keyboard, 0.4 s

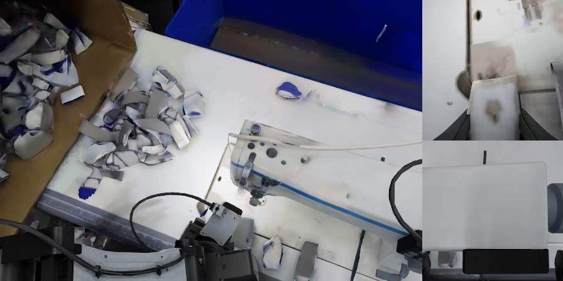R 362 503 104, 16 89 44, 94 0 -35, 98. L -4 782 167, 9 74 66, 88 25 -40, 35. Camera 812, 0 90 43, 100 0 0

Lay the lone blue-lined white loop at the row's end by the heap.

L> d1 r1 w1 z21
